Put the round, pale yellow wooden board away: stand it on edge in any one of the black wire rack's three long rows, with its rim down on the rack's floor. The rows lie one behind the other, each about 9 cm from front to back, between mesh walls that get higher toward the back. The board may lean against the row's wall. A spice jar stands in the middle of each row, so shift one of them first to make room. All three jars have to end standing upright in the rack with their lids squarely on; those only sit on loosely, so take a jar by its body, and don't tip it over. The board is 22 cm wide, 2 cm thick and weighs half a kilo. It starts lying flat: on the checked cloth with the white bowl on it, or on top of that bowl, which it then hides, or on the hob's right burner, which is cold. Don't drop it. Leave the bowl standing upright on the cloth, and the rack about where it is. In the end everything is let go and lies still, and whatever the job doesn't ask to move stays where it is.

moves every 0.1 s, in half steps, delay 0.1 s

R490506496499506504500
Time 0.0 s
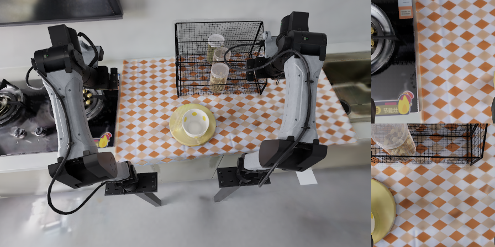C562 R563634368497589545600500506098 L427633360499588548600500503098

R479512493499512510500
R453528483498528523491
R432536473498542534491
R417542465497554544487
R414542468497564550492
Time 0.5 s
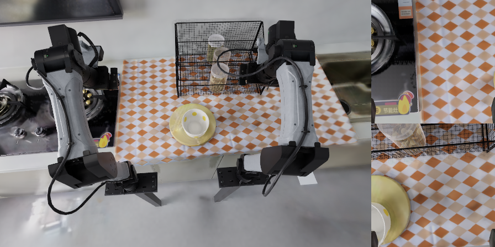C562 R552641363491591541599513493087 L427633360499588548600500503098

R415544471497570552488
R415544471497572555492
R417542473495574557488
R419540475495574557492
R422538478493574557488
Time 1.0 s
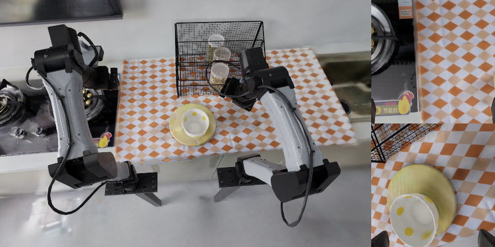C562 R534653353478589540582539459068 L427633360499588548600500503098

R426538479493574557491
R430534480493574557488
R433532483493572557492
R446532476492550540491
R457536470493528524495
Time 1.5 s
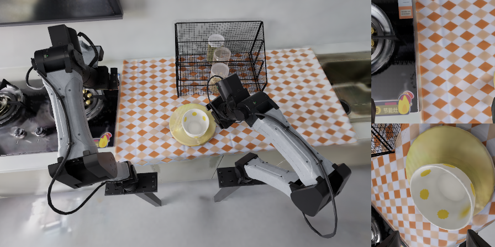C562 R520663345467585541553553433052 L427633360499588548600500503098

R474528475496512510495
R487522482499504504500
R497508497
R501500501504504501500
R503498506503504500500
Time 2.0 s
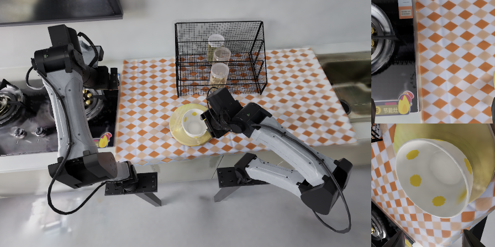C562 R515669339463584539546553429047 L427633360499588548600500503098

R503498506
R503498506
R503498506
R503498506
R503498503
hold
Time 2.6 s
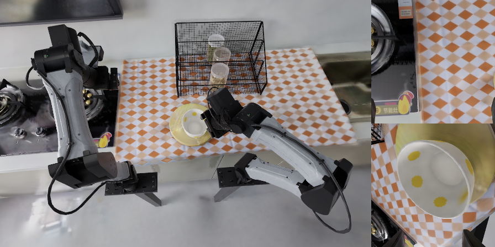C562 R515668340463584539545553428047 L427633360499588548600500503098

hold
hold
hold
R499512499496500496500
R500524500490500490500
R501554499475502476500
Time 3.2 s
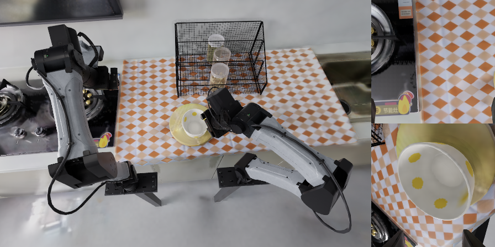C562 R516669340464584540545553428047 L427633360499588548600500503098

R503580500464502465500
R506596497455502457500
R507594496455502457500
R506572497470502471500
R504550498484500485500
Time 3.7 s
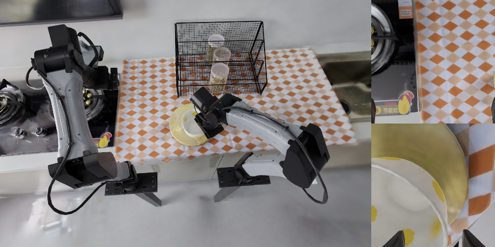C562 R515687340487598517554521418047 L427633360499588548600500503098

R503524500496500496500
R504514498
R508512494496500496460
R510510493494502494460
R511512491494502494474
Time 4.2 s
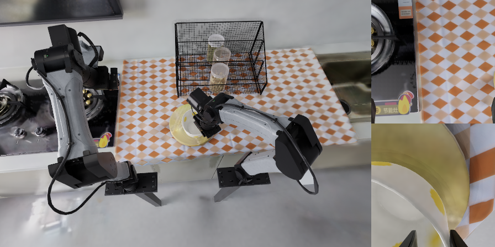C562 R514690341489598515555518418007 L427633360499588548600500503098

R511510491494502494494
R510510490494500494495
R508508491496500496495
R508508491496500496495
R510500490496500496495
R510490490496500496495
R518466487496500496495
R525444485496500496495
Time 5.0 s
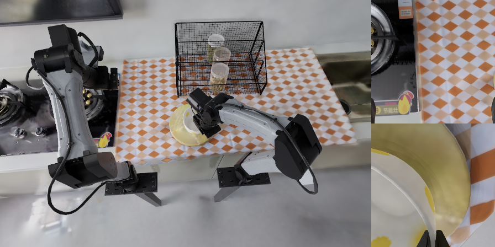C562 R515690341490599514554517418006 L427633360499588548600500503098

R551436482
R566432489504502504495
R592442491509502508495
R607460487507500507495
R619484486503498506495
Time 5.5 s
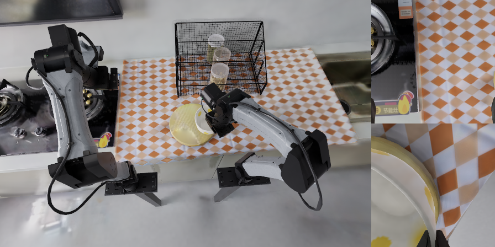C562 R532683338494599513547514413006 L427633360499588548600500503098

R616496489502494504495
R609506508506488506495
R602510523510484507495
R591518538513480507495
R584522551517478505495
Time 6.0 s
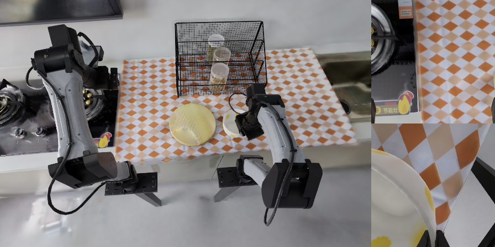C562 R557686335495600506537507407006 L427633360499588548600500503098

R555534553520476505495
R534540549523478502495
R511530544524480501495
R502522538521486501495
R499514527514490503495
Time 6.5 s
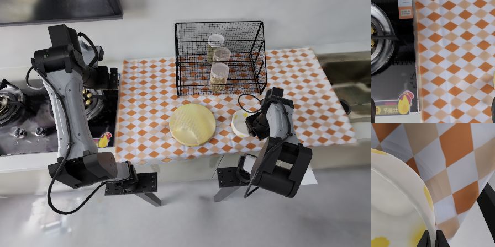C562 R567695340493599510543512411006 L427633360499588548600500503098

R499508518511494503495
R496506513509496503519
R497506511507496501519
R497504511506496503531
R499492518510496501517
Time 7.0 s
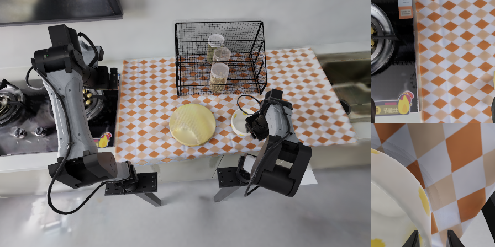C562 R566697339493599510544512411027 L427633360499588548600500503098

R502480516510498501509
R502470510507498501500
R504442504506500500500
R506416500
R485416516501496499500
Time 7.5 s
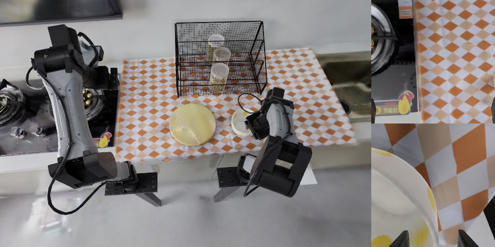C562 R568692342493599514545516412039 L427633360499588548600500503098

R461428529496492499500
R426456557490490496508
R410474580487492493508
R406482595486496489509
R410482605488502486505
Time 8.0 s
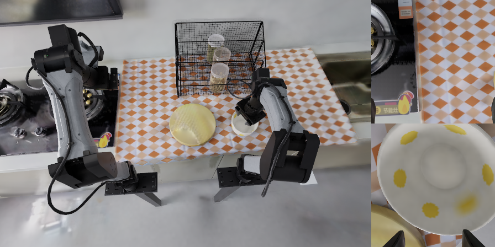C562 R554683353492599509558512419048 L427633360499588548600500503098

R415480609493504485508
R417480606493502485505
R430482588493502485506
R441484573493500485500
R464488540493502487500
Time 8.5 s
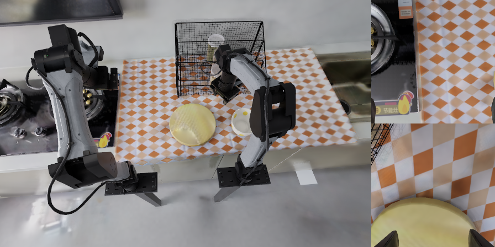C562 R533681378497600504564505423059 L427633360499588548600500503098

R481490523493502487500
R499492501493504490500
R504492496494504492500
R508494491496504493500
R507494493496504493500
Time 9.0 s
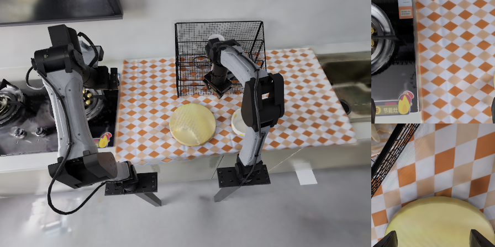C562 R530680381499600502565502424059 L427633360499588548600500503098

R506494497498504493500
R506494497498504493500
R504496498500504494500
hold
hold
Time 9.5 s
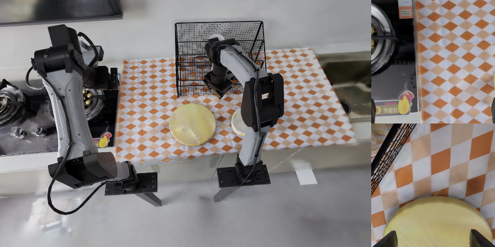C562 R530680381502600502563500423059 L427633360499588548600500503098

hold
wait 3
R501512499500502500500
R501524496500504500500
R507556487500512500500
R511584480500518500500
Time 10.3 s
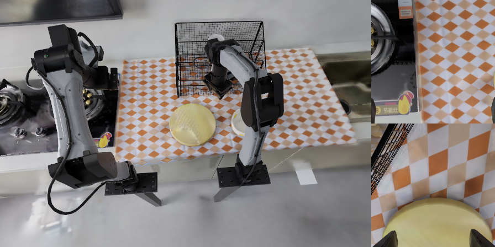C562 R531683380503600500562498421059 L427633360499588548600500503098

R512598481501520501500
R508594494509520503500
R500586508513514504500
R495586514514510505500
R480564509511506505505
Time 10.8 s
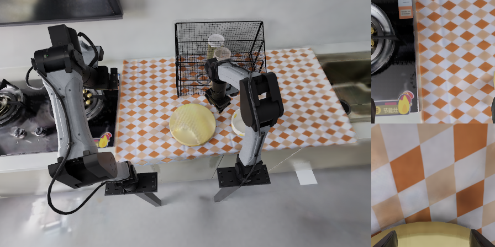C562 R533701374504600497554495416059 L427633360499588548600500503098

R470546499509504503505
R445524491507484504509
R426514485506466503507
R417512471503452503506
R410512458499442504500
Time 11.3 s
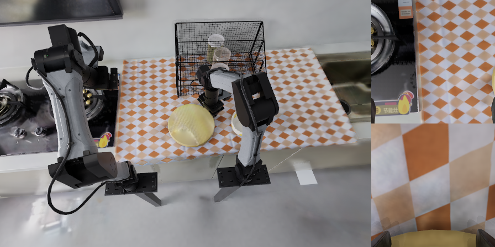C562 R522706373504600503563499422070 L427633360499588548600500503098

R413512447496440504500
R417512439494440503500
R429512438493446502500
R441512438493450502500
R461512440493464502500
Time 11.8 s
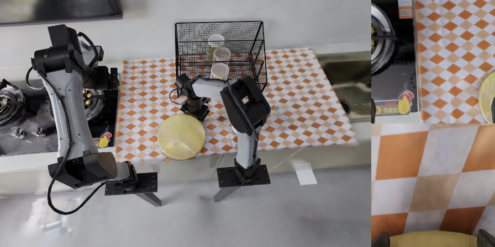C562 R506706365503600505585500447071 L427633360499588548600500503098

R476512441493476502500
R491510455493486502500
R499504469494492503500
R503486486496494504500
R507472493496496504500
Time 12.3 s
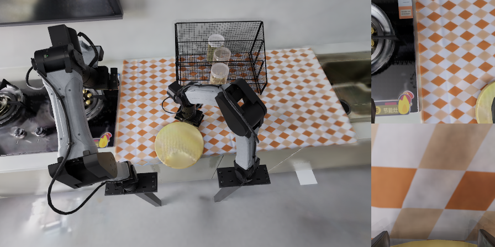C562 R502708359504600504590498457071 L427633360499588548600500503098

R514440508499494504500
R520408522502492504500
R539390546520484502506
R561388558538474501506
R583400566554462493509
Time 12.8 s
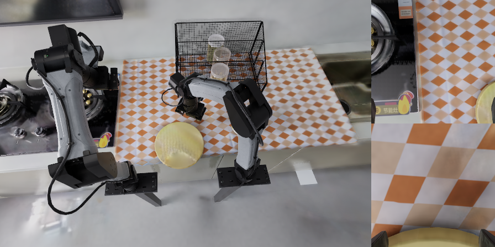C562 R505694365502599511592503462076 L427633360499588548600500503098

R592408575563456489506
R594416584572452486509
R587414597579450487506
R580408604583448488509
R574400610586446488506
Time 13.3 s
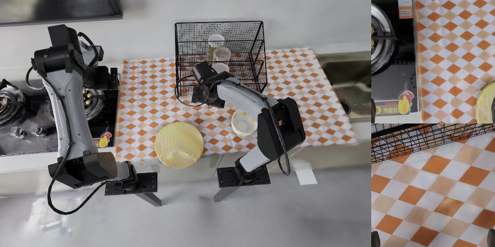C562 R525680377500588547599507486090 L427633360499588548600500503098

R559402603583448488507
R543406594576450490505
R517420572562456493500
R504428556551462496500
R489442537538472501500
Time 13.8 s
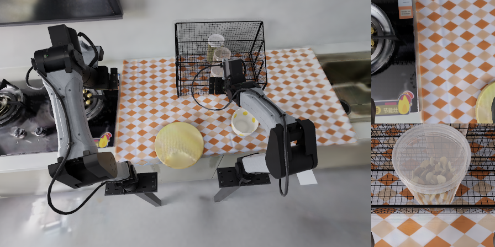C562 R538670391493568573600501508097 L427633360499588548600500503098

R485454524528478502500
R485462513523484502500
R489468509518488504500
R492470506518492504500
R493472507517492505500
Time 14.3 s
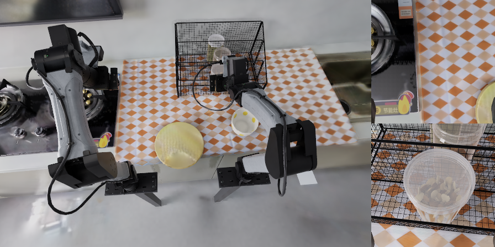C562 R537668393489564576599500515097 L427633360499588548600500503098

R496474507516494504500
R496478510511496503500
R497488506507498501500
R497496503
hold
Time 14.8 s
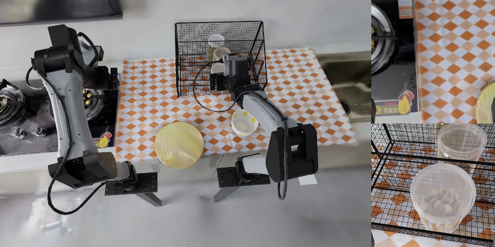C562 R536664394485557581598501518097 L427633360499588548600500503098

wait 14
R500508503497500500500
R500514508494502500500
R501532525489502497500
R499548541483502498500
R500556558479504496500
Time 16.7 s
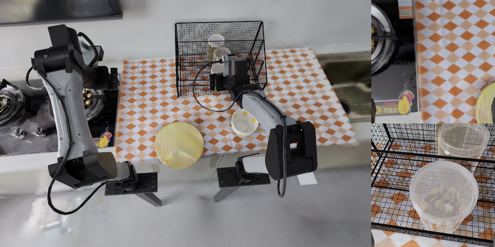C562 R536670396486562577598500518097 L427633360499588548600500503098

R500548566482504496500
R499544568484504496500
R501546565486504497500
R501540554490504499500
R502530544494504500500
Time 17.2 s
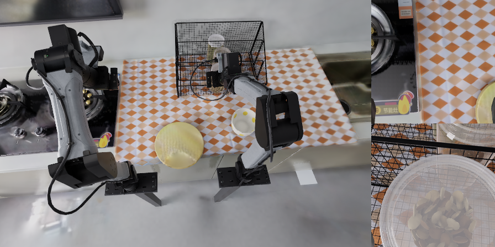C562 R535681407489572569599500516097 L427633360499588548600500503098

R502514530
R501498525
R502492521504502501467
R500490523504502501467
R500492520504502501482
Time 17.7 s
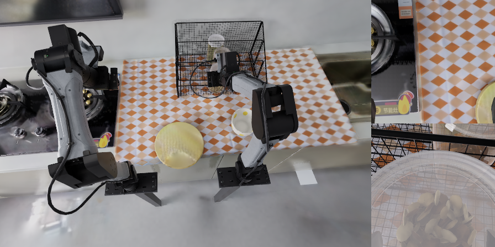C562 R535684408490573567599500516079 L427633360499588548600500503098

R500492520504502501487
R500492517504500501487
R500492514504500501487
R503476508
R504460507504502501490
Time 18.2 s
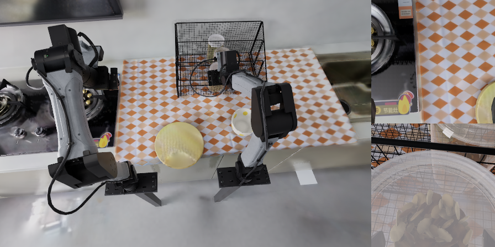C562 R536684410490573567599500515079 L427633360499588548600500503098

R531458508503508500490
R555460506503514500490
R584472503503520500490
R596476504503524500490
R599474504504524501490
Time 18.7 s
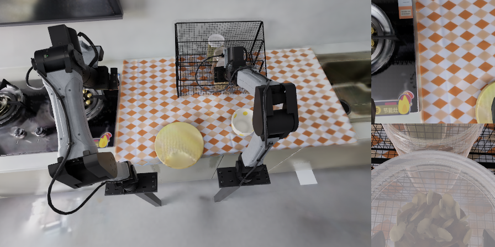C562 R548682412497574567600500505079 L427633360499588548600500503098

R596472504506524500490
R593470507506524500490
R592472508507522498490
R575484508506518500490 L517502500503508506500
R558500509506514500490 L534506499507516513500
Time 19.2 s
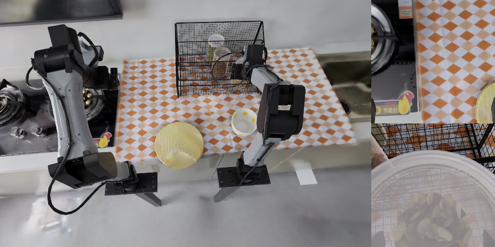C562 R568680412509574567599500487079 L427634360498588548600500503098

R528514508506506500490 L576512498520536525500
R509520508506502500490 L607508498533552538500
R499512507507500498490 L632504502548564543494
R499504507507500498490 L636498511557566541494
R497498506507500498521 L639498520562560534494
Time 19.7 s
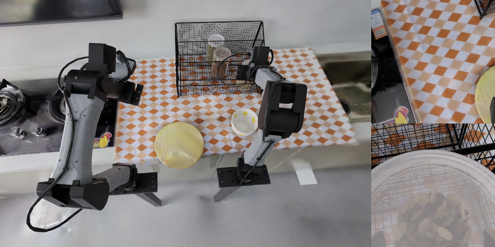C562 R572683413511574566599500484079 L449640356504582557593517469094

R497498506507498498521 L642496525563554530500
R496498504506498500516 L643494518563546521500
R496506496 L643494510563542516500
R494504483499500499500 L636498489561536509495
R494496475500500500500 L631502473559532504495
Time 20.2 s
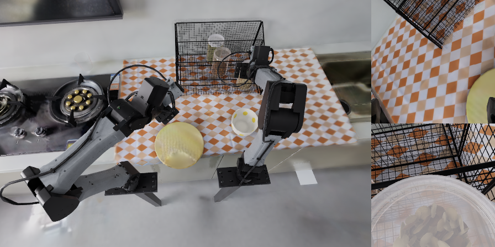C562 R572681415511571570599500484098 L484649351523563574562549439088

R491468458507500498500 L614510448557530499494
R490434446516500498500 L599516432555528495500
R499404438520496497500 L572524414551526490500
R510394435518496498500 L553526401549526483500
R535404423507490498500 L535530395545526482495
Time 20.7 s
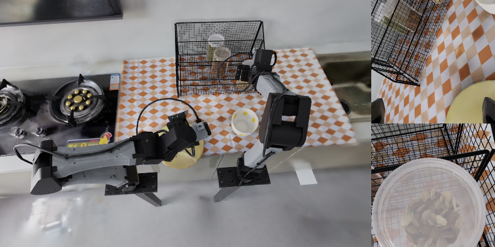C562 R572670407512563577599501483098 L505664331545544578537570439083

R556420407493484499500 L525534391542526482495
R571428397482476499500 L515548395541524492494
R569420397480470500500 L509562398542522502500
R560414397479464502500 L498578421548516519495
R550418393477460503500 L489590439554512530500
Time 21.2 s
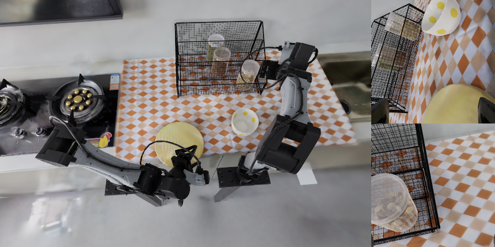C562 R594650391512563576599498485098 L508682306564530571512587452074

R532436400477458506500 L481582468556504531500
R518458412476460510500 L477568483554500527500
R493492432476464513500 L479558493547502523500
R478502448480470515500 L479554496543504525500
R464508465486476514500 L484536499530504518495
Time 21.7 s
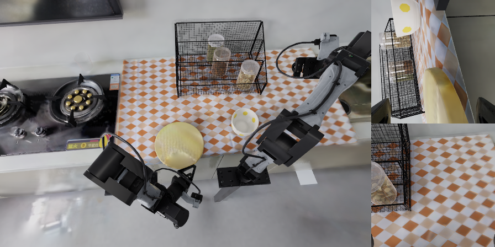C562 R607636377505569572600495498098 L503703301561524575479597486072

R464508477490482513500 L489520500521502512495
R467508485495486511500 L497502500513500501500
R474506486496490510500 L500494500508498497500
R479504491497492509500 L500492500507498496500
R479504491497492509500 L500490500507498496500
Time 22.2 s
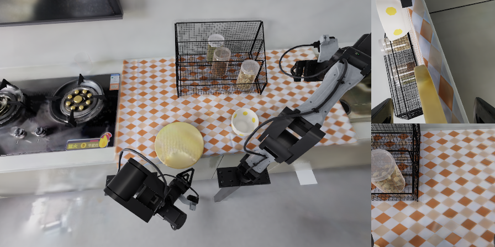C562 R605637376499571571600498504098 L502707301561523575473596493068

R481502493496494507500 L499490501507498496500
R489500495497496506500 L497492503508498497500
R494500497 L499494504506498497500
L499496501
hold
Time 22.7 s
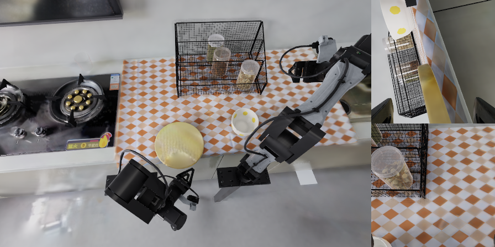C562 R602637375494572570600502507098 L502706301561520576474596495068

hold
hold
hold
hold
L500502511497494500500
L502504521494488500500
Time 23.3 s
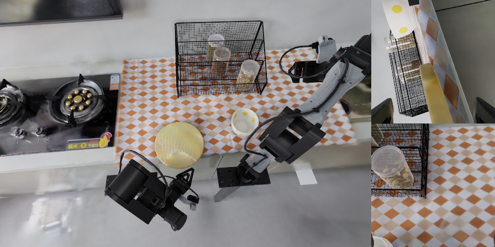C562 R602637375494572570600502507098 L502706301561520577475597495068

L502510544486474497500
L501514565479462496500
L500518575472456495500
L500522575469456492500
L504516556473466491500
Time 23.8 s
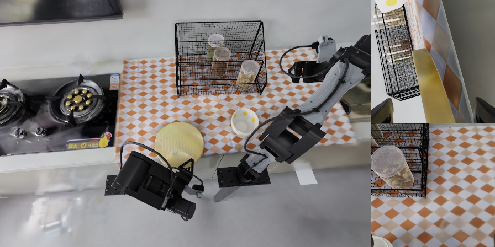C562 R602637375494572570600502507098 L502706312544524587480597484068

L505512541480476492500
L505508518486490495500
L504506507489496497500
L504498501491500497478
L506492500496500496478
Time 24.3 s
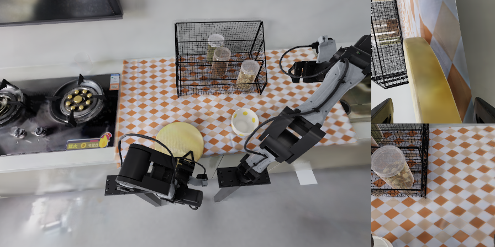C562 R602637375494572570600502507098 L502708318532528590486596475063

L504484501498500496466
L503478503501500496477
L503472503503500497472
L500484500500502503481
L499496499496504507487
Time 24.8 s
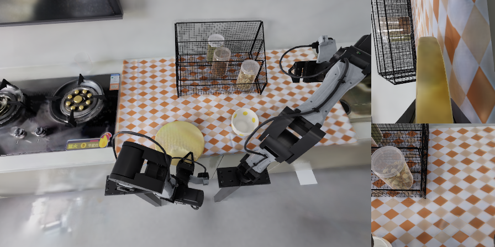C562 R602637375494571570600501507098 L503702319532522592493598479021

L500504497493504507488
L497486503500502506488
L496470507507500504488
L495440514514496503490
L493416521520492500490
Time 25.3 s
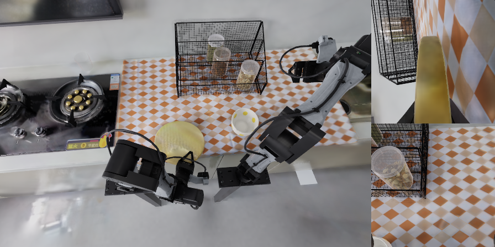C562 R602637375494571570600501507098 L503699319533522592493597479020

L492402526523490497490
L486396531524488498490
L489390540518492495490
L495380545511494488490
L507360556500504480490
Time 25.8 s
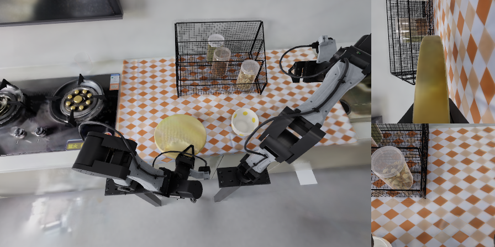C562 R602637375494571570600501507098 L503684324534518592500598481020

L521350559490514473490
L531332569482528466490
L545318571479540464490
L554310571478552462490
L561306564479560461490
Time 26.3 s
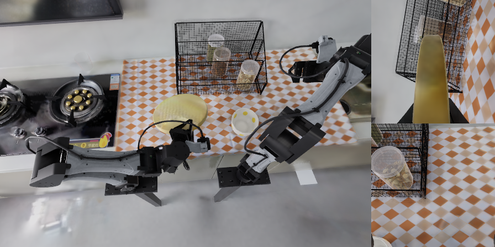C562 R602637375494571570600501507098 L503656341542522588521592467020

L563318558479568461490
L566320552481570457490
L568334554481570454490
L569338552481570451490
L565344554482570447490
